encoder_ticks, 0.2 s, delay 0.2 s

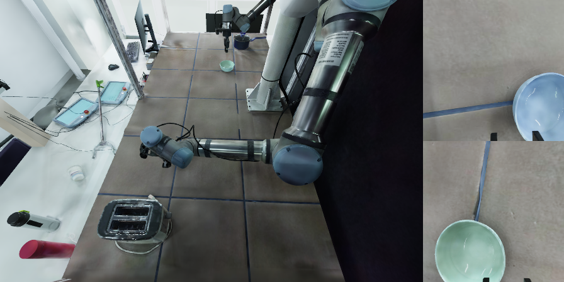R joints 46 -113 118 -48 128 53, 296 -496 140, -4 23 -97, 15 -96 -24, 39. L joints -75 -104 -73 -118 -147 -29, 603 632 142, 0 -24 -97, -2 -97 24, 39. Camera 376 1056 922, 2 -57 -82, -100 -4 0
2571,758,3393,1499,3509,2647,39,1192,860,1214,706,380,1722,39

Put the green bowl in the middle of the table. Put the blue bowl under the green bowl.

2557,760,3397,1504,3499,2660,40,1196,855,1219,700,380,1716,40
